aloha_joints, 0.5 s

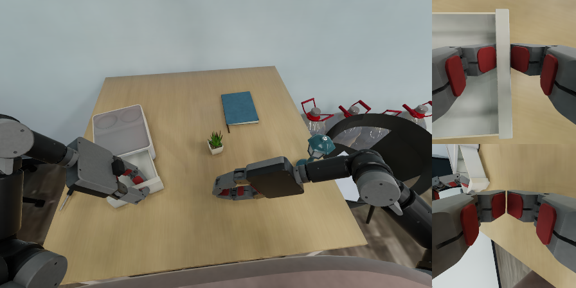R joints -89 78 -132 124 36 -67 -119, 370 -38 73, 20 79 -58, -15 -56 -82, 6. L joints -117 -103 109 -105 -19 117 38, 424 199 44, 11 -41 -90, -96 -27 0, 9. Torso joints 42. Base. Head -7 52. Camera 77 -9 697, 61 -7 -79, -12 -99 0
[-2.038, -1.802, 1.900, -1.830, -0.340, 2.044, 0.671, 0.09, -1.553, 1.355, -2.300, 2.165, 0.630, -1.168, -2.079, 0.05, 0.042, 0.000, 0.000, 0.000, -0.121, 0.899]

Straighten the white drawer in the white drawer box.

[-2.017, -1.879, 1.975, -1.802, -0.231, 1.991, 0.561, 0.08, -1.553, 1.355, -2.300, 2.165, 0.630, -1.168, -2.079, 0.05, 0.042, 0.000, 0.000, 0.000, -0.120, 0.898]
